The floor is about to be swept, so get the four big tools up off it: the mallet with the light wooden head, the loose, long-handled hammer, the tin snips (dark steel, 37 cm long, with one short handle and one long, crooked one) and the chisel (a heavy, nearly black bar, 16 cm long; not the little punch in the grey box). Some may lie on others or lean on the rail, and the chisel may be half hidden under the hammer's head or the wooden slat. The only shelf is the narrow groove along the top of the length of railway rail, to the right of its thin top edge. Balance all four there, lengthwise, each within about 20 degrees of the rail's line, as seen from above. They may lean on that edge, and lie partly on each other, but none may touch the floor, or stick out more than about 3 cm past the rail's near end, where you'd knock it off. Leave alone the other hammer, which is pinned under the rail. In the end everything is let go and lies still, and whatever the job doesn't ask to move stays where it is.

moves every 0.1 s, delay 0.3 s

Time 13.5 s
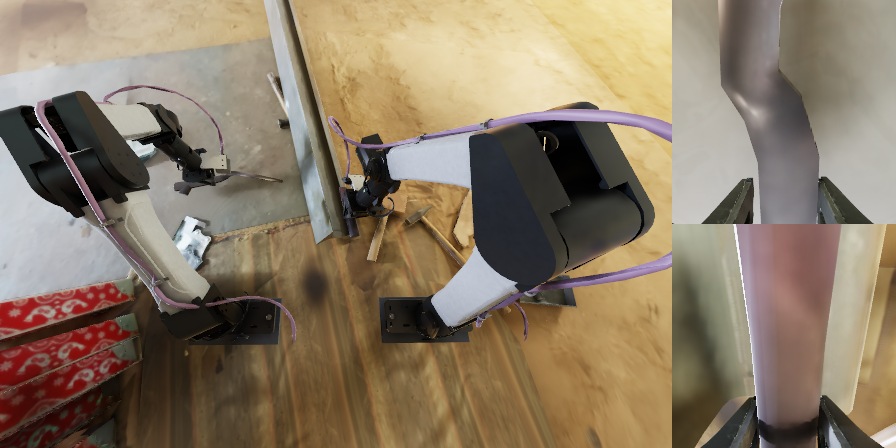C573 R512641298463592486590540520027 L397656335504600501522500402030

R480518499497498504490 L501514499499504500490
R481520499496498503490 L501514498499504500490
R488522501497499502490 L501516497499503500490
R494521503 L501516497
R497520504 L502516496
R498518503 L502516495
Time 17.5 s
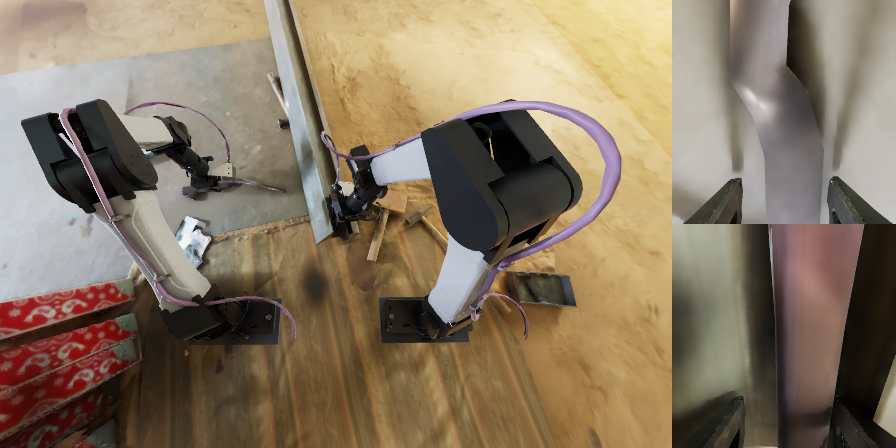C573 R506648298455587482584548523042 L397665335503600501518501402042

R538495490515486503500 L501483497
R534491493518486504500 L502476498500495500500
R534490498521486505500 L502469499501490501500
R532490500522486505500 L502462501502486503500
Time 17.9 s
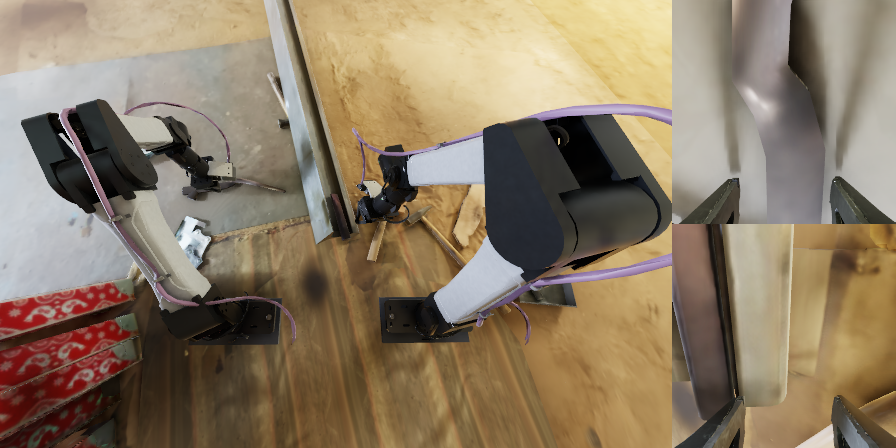C573 R525647295462592488588540528042 L397665335503600501518500402043

R532490501522486504500 L503464500503482503500
R533490500523487503500 L504470498503480503500
R533489500523488502500 L507478496502479502500
R534489501524489502505 L507482498503479503500
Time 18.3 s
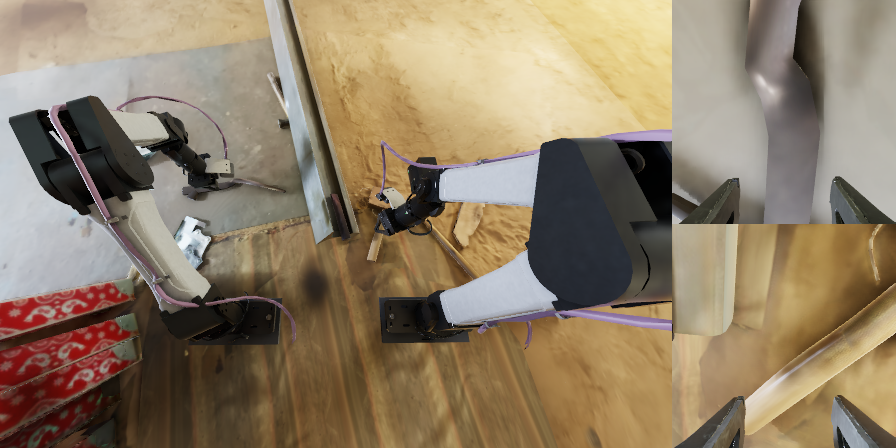C573 R539646290463593496585535540042 L397660335502600502526501403043

R534490502524489501505 L506482501504479503500
R533491502524490500500 L504480504505479504500
R532493502524491500500 L502479506506478504500
R532495502526491499500 L502479505507477504500
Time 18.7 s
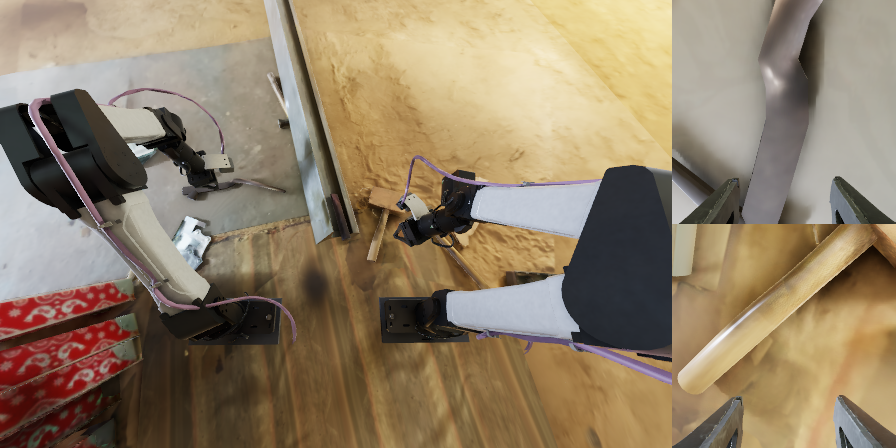C573 R553645286465593509583527549045 L398656333500600502542502409043

R528495504525491499500 L503481504506479504500
R529495504527491498507 L503481504506478504500
R531493506528492497507 L503481506507477504500
R528493506527493497500 L503482505507479504500
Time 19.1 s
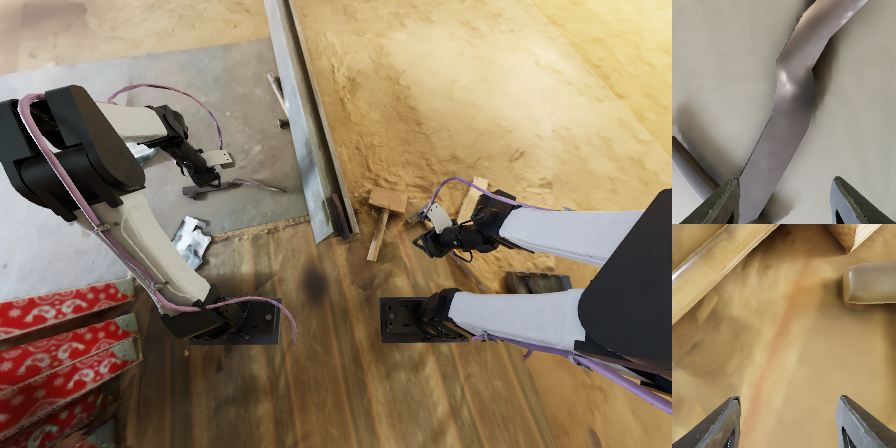C573 R566646283468593520584517552046 L400654334497600504557505418043

R528491504526492496500 L503482505507478504500
R528490501526492495500 L502482506508477504500
R525489502524492495500 L502482506508479504500
R530490504525493493500 L502481506508477504500
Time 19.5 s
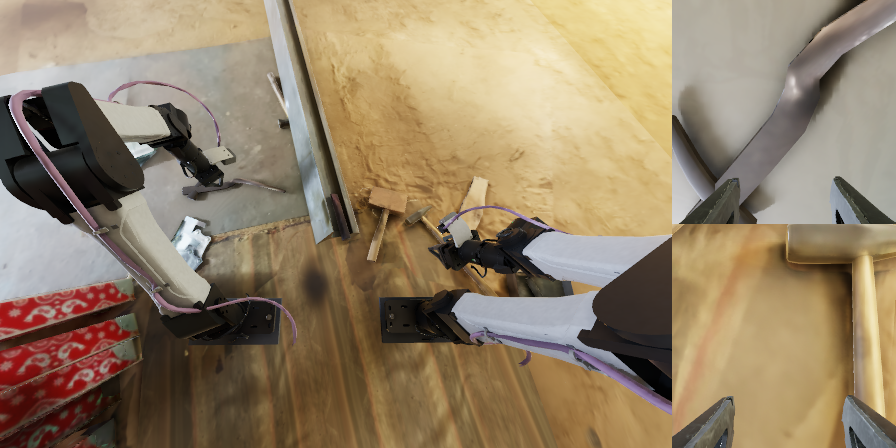C573 R579647278474589537584503554053 L401652334493600506572509432043

R532490508526493492500 L502481506508476505500
R529490511524494493500 L501482506508479504500
R519489513520495494500 L502483506508477504500
R508487516516495496500 L501482506509475505500
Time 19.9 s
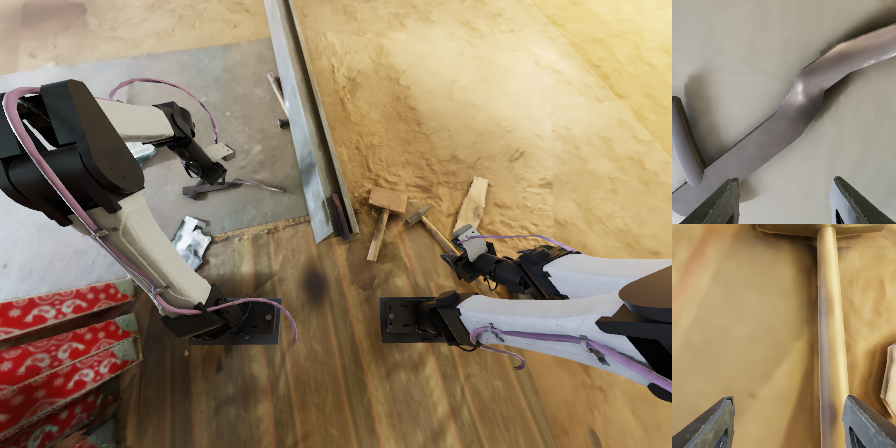C573 R589648274477585548583491554053 L403651334489599507584513447043

R502487516513496498500 L502482506510472505500
R502488515512497499500 L502481507510470506500
R502489514511498500500 L501481508511469506500
R502489514510499500500 L500481508511469506500
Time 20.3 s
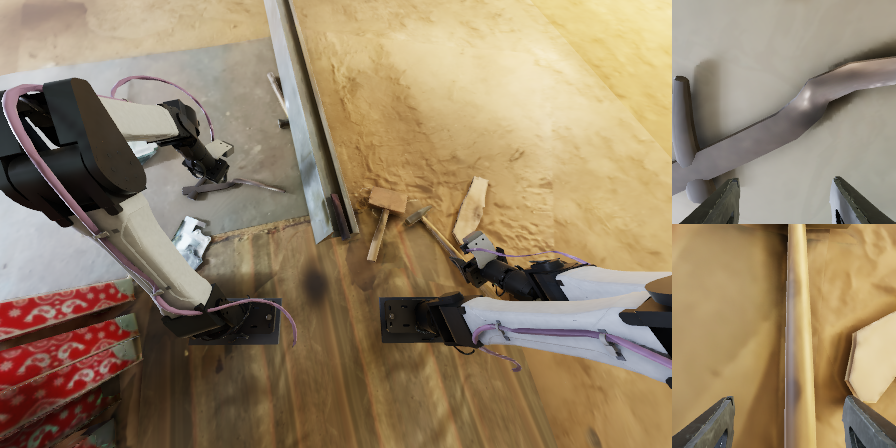C573 R594648273480581555582482555053 L404650334485599508591516463043

R502490512509500500500 L498481507512469506507
R501492510507500500500 L498481506512468507507
R500494507505500501500 L497482505512468507507
R500496504503500501500 L497483505512468507500
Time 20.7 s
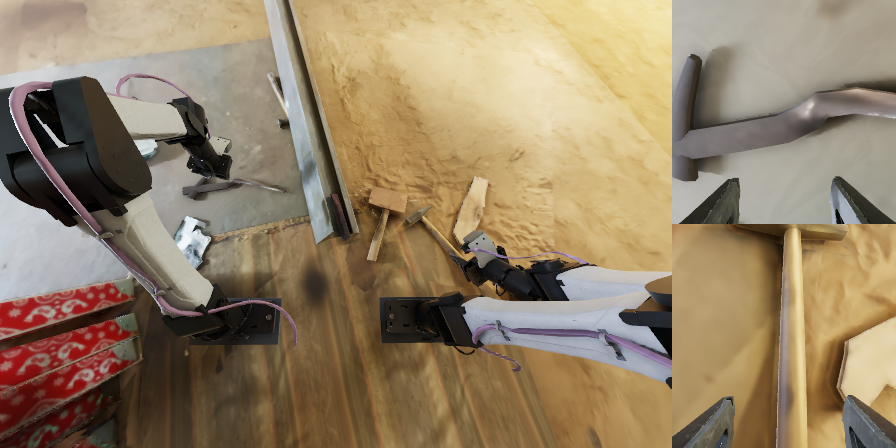C573 R594647274480579558580479556053 L406649335479597508597522488043

R500498502 L496483504513468507506
L495484504513468507500
L494484503513469507505
L494485503513469508500
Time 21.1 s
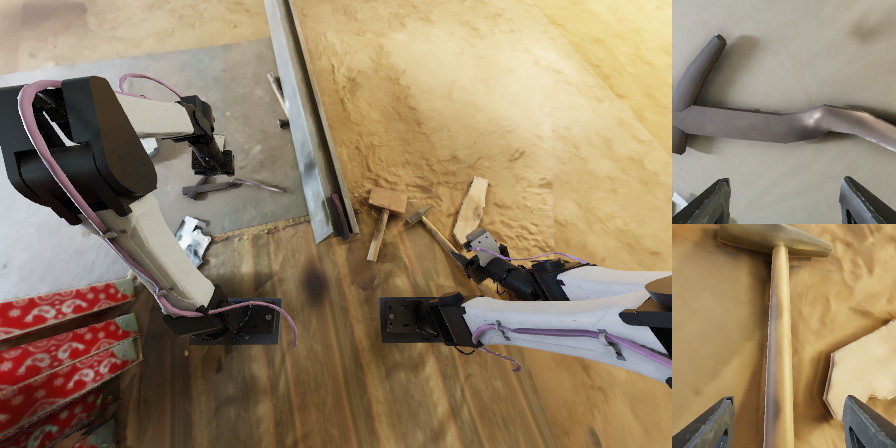C573 R595645277480575563580476555053 L407648336472596508594526520053

L494486503513469508505
L495486503513469508500
L495487502513469508506
L494488503513469508500
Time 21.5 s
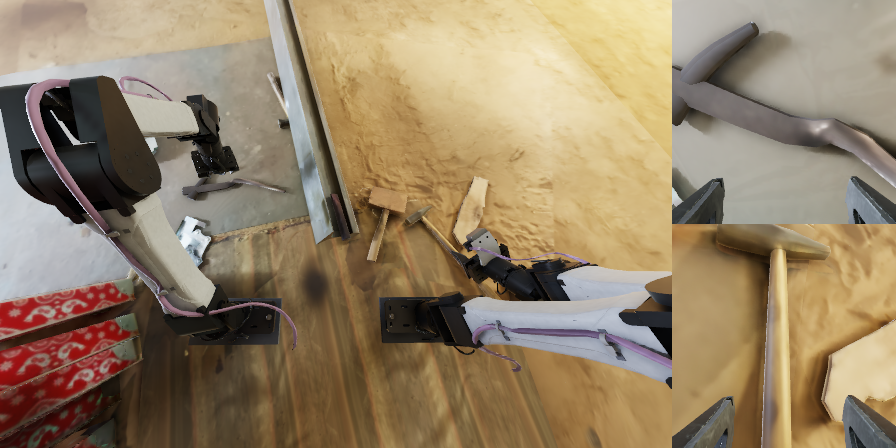C573 R595645277480575563580476555053 L407647336466594507586528544058

L494490501512469508506
L494492500511469508500
L496495498510469508500
L497498495509469507500
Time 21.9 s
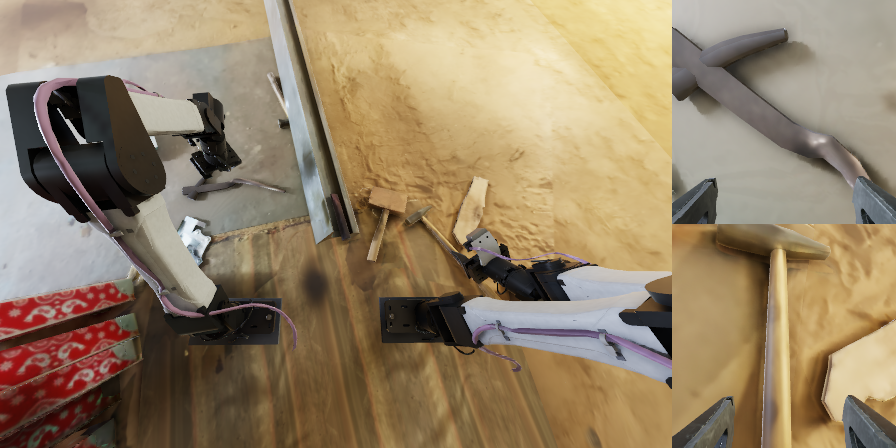C573 R595645277480575563580476555053 L407645337459591507566525571066

L498498494509470507500
L498497494509470508500
L499496495510470508500
L501496495509470508500
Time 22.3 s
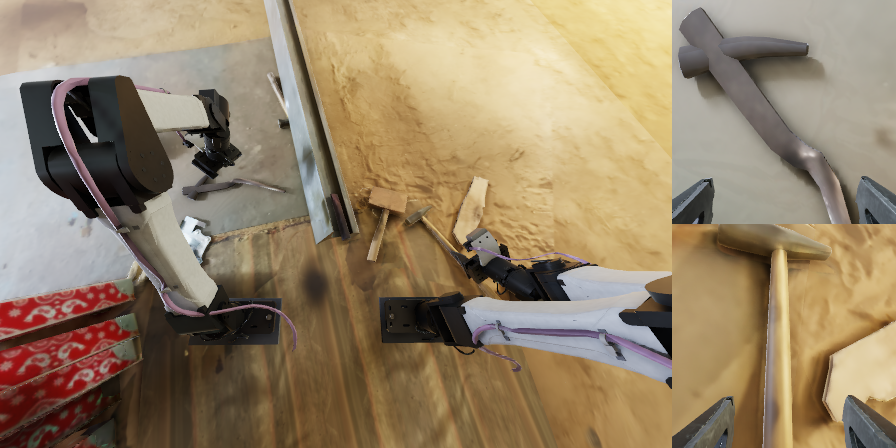C573 R595645277479575563580476555053 L407644338454589504543518588068

L502496494509470508500
L502496493509470508500
L500499491507472508500
L497503489505475508500
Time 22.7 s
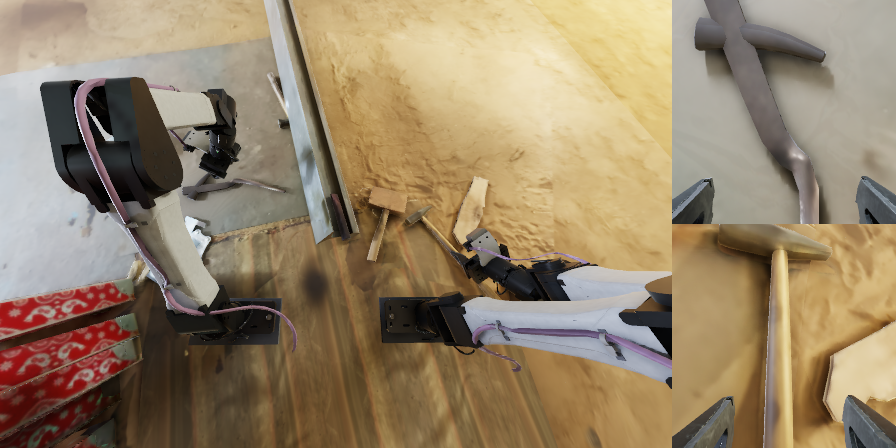C573 R595645277479575563580476555053 L409643339450587500518510598068

L495506489504478507500
L494504489502484507500
L495500490500490506500
L495497493499495505500
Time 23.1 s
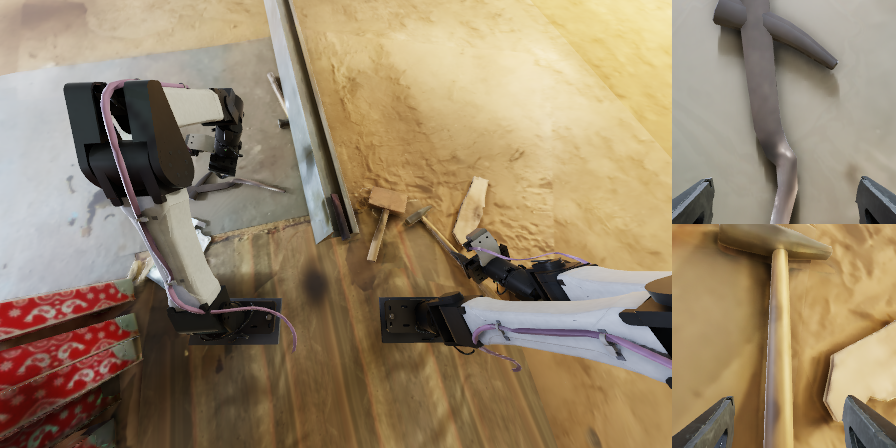C573 R595645277479575563580476555053 L410644340448585495492501600068

L495496494499497505500
L496496495498498505500
L496496494498498505500
L497497495498499504500
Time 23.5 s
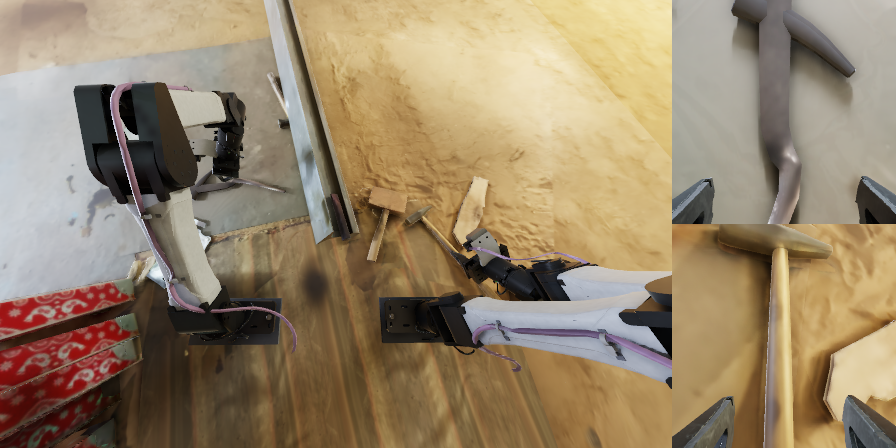C573 R595645277479575563580476555053 L410646338448585492483499599068

L498498496498500502500
L499500497
hold
hold
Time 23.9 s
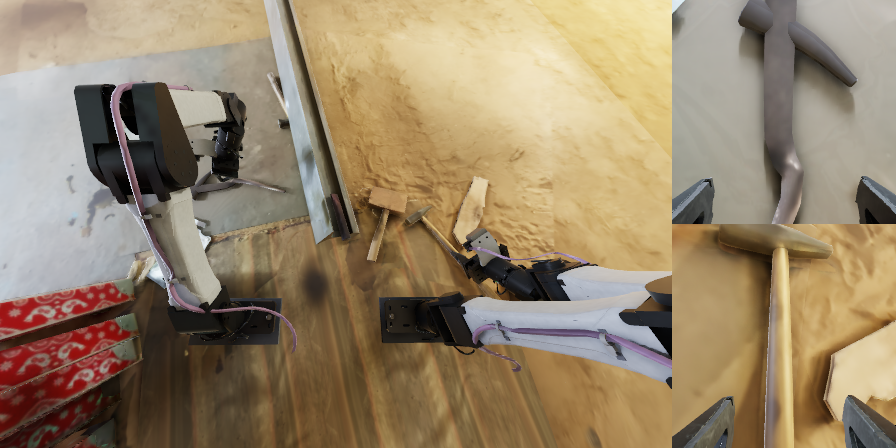C573 R595645277479575563580476555053 L409645337445583491481499598068

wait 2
R494509511497500499500 L493513498500501501500
R489518522494500499500 L486526495
R489519521494501499500 L485528495
R494522520495504499500 L481532496500501501500
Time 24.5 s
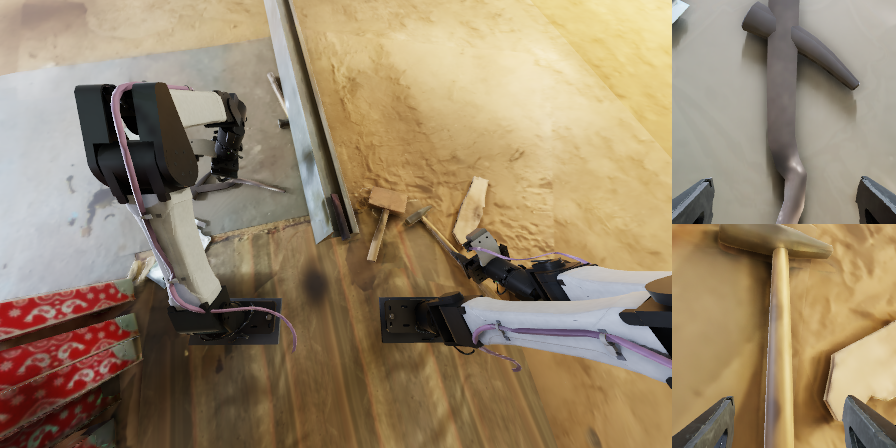C573 R595645277479575562580477555053 L409644337444582490481499598068

R501522519496506497500 L478528500
R502521518497506497500 L479524502503502502500
R501518516499505497500 L482521501502502501500
R505515514500506497500 L485518502
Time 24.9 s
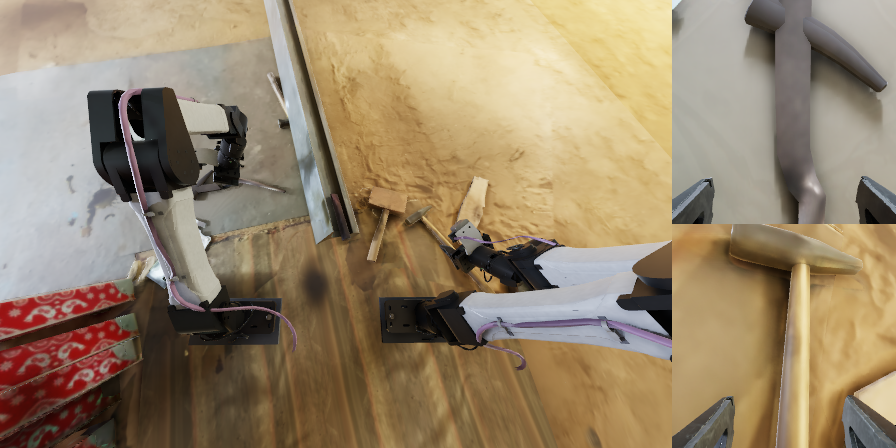C573 R589651283476579556577481560053 L406653334444582488482502598068

R505513512501505497500 L487515503
R504511511502504498500 L488513502
R505508510502504497500 L489511501
R505504508502503497500 L491509500
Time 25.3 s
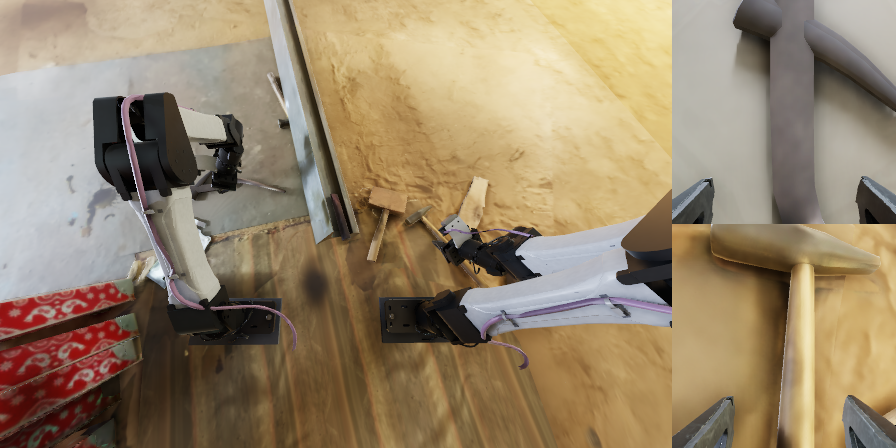C573 R588657287477581554578483560053 L402658334443581489483501599068

R504505507501502497500 L491509500
R503507505501502498500 L491509499
R502509505 L491510499
R501511503 L491510499
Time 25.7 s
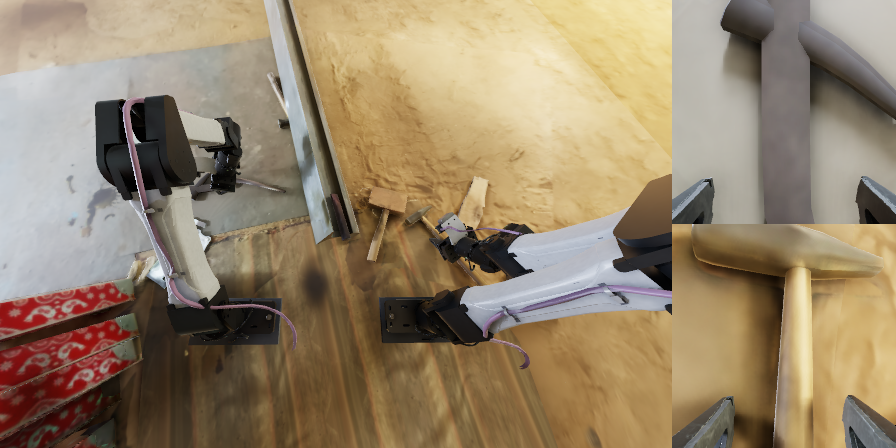C573 R587660290478581555579482558053 L399661334443581490484500599068

R501510500498502498500 L493507499
R502510497496502497500 L494505499
R502510494495502497500 L495503500
R501510493495501497500 L496503499
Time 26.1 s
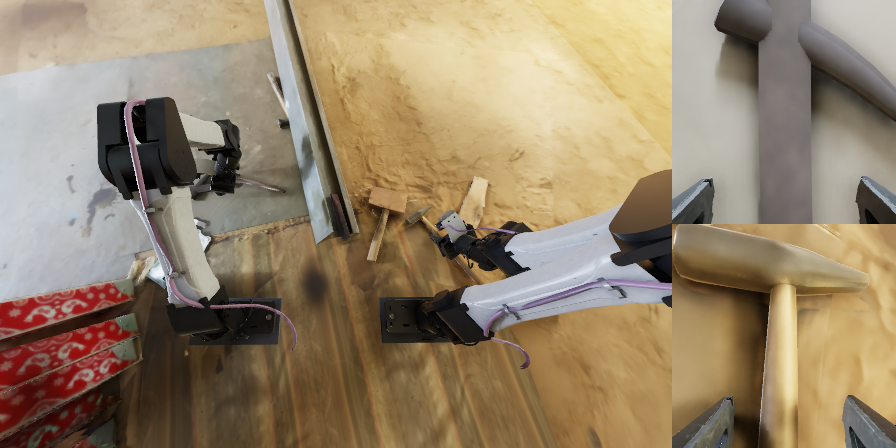C573 R587660293477578559579480557053 L398664334443581490484500599068

R501510493495501497500 L496502499
R501510493495501497500 L496502499
R501510493495501498500 L496502499
R501510493495501498500 L497501500
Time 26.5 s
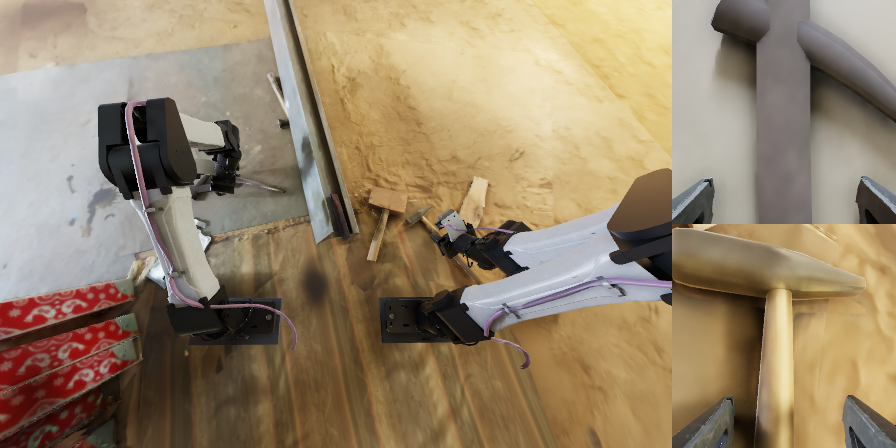C573 R587660294478578559580480557053 L398664334443581490484500599068

R501510493495501497500
R502509493495501497500
R502509493495501497500
R502509492495501497500
